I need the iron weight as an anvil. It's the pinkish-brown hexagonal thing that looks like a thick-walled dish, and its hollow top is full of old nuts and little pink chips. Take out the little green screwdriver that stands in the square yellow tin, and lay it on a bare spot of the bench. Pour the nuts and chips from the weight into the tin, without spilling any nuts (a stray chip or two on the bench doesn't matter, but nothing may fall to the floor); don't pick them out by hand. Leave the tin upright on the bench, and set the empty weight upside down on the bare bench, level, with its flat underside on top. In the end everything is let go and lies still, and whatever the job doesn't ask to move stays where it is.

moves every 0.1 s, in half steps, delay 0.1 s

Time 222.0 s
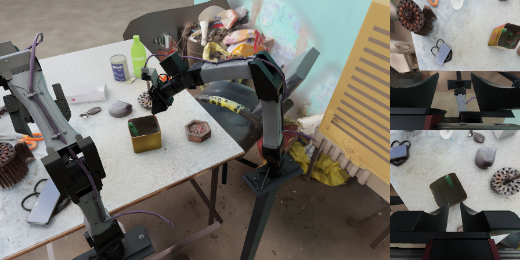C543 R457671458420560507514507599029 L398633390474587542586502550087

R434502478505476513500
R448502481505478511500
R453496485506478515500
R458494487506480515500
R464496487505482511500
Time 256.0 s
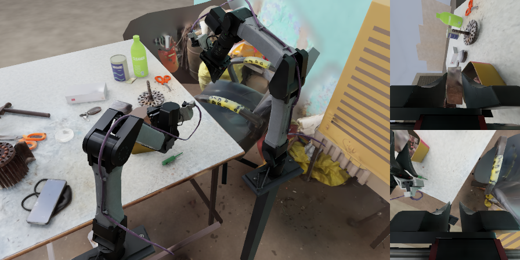C543 R519646473462590521552502586024 L460670457472516595529595492039

L503460503509496511490
L503460501509496507490
L504460500509496505490
L504460500510494504490
L503464501510496502490
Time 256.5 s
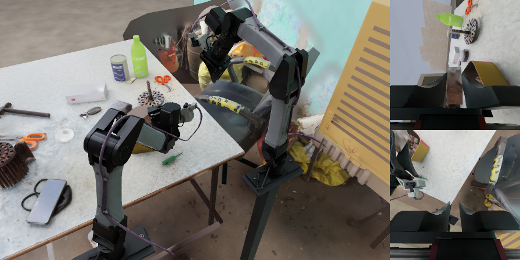C543 R519646473462590521552502586024 L460669457471515595524597492039

L500474500507496501490
L497488499
L499492498
L502492499
L503492501
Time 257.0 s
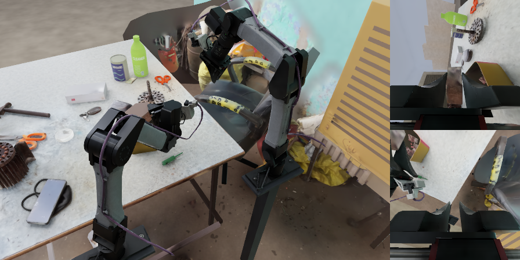C543 R519646473462590521552502586024 L460666457469512594523597495039

L503494501
L501494502
L502496499
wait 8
L514494503499506498490
L530492505497512499490
L559490510494522500490
L581490516493528499490
